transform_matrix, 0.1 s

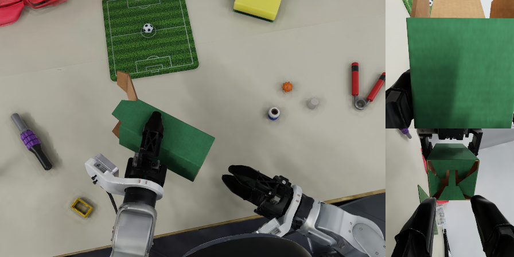R 216 -60 115, 62 78 10, 11 -21 97, 36. L 310 56 131, 94 -29 -18, 12 -22 97, 64. Camera 103 28 672, 34 -7 -94, -20 -98 0
right matrix: -0.779 0.107 0.617 0.216 0.589 -0.212 0.780 -0.060 0.214 0.971 0.102 0.115; gripper: 0.036
left matrix: 0.322 0.121 0.939 0.310 0.932 -0.218 -0.291 0.056 0.169 0.968 -0.183 0.131; gripper: 0.064

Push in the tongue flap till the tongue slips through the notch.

right matrix: -0.777 0.104 0.621 0.216 0.592 -0.214 0.777 -0.063 0.213 0.971 0.105 0.116
left matrix: 0.310 0.122 0.943 0.311 0.936 -0.215 -0.279 0.059 0.169 0.969 -0.180 0.132; gripper: 0.023
